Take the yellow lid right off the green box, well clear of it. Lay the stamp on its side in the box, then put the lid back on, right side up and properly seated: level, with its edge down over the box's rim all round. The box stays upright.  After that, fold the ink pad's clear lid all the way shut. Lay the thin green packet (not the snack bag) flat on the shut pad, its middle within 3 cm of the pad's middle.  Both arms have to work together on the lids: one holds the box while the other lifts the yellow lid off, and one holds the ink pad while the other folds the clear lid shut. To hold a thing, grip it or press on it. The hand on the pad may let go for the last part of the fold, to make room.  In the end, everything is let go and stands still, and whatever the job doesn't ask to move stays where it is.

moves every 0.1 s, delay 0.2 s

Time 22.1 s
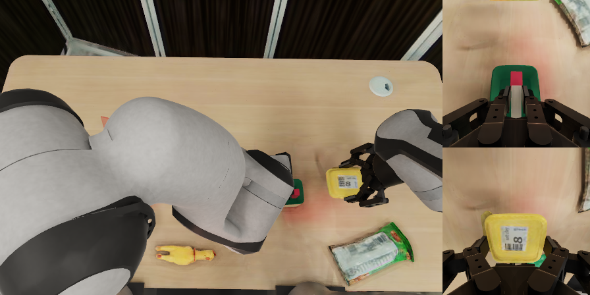C568 R573700302458591499502500400072e566564221 L543717301557582500501499400020e460577266

hold
hold
hold
hold
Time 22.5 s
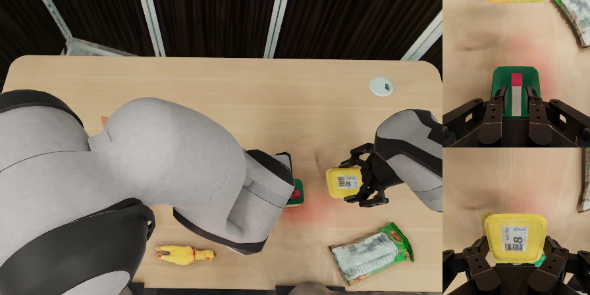C568 R573700302458591499502500400072e566564221 L543717301557582501502500400025e460577265

hold
hold
hold
L498488500
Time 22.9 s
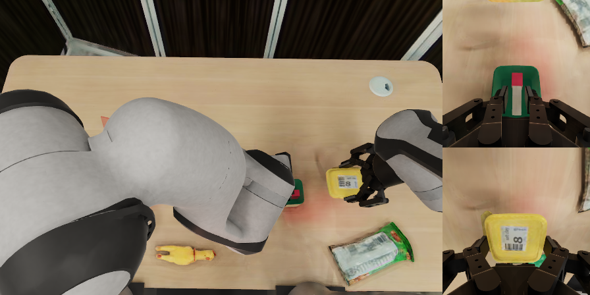C568 R573700302458591499502500400072e566564221 L543717301557582501502500400025e459576264

L495475500
L483462504500498501500
L472460506499497503500
L454471517499493508500
L443480525498489511500
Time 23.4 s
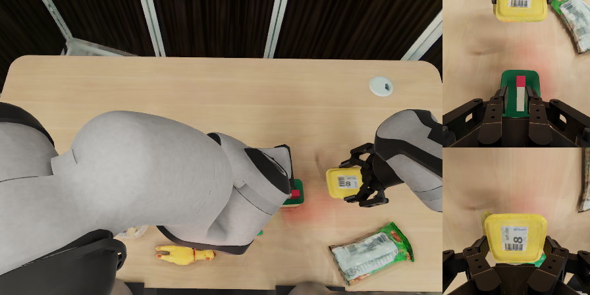C568 R573700302458591499502500400072e566564221 L539706303557582503504501400025e454571257

L436486530498487513475
L436485529497488513475
L436486529497488513479
L435490529496487513488
